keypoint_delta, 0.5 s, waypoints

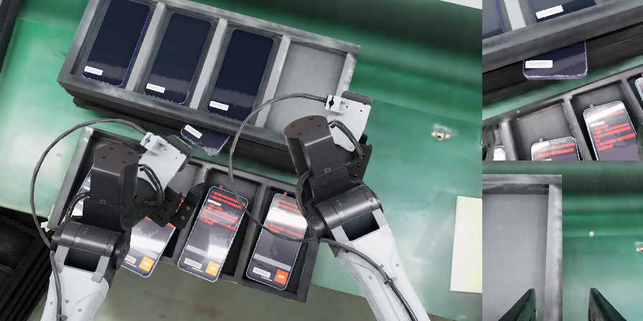R 151 893 275, 24 66 71, 96 -5 -28, 36. L -108 930 216, 40 72 56, 81 0 -58, 98. Camera 1134, 0 97 24, 100 0 0

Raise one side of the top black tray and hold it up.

R501523517504498500496500502 L509512519499500501499500500
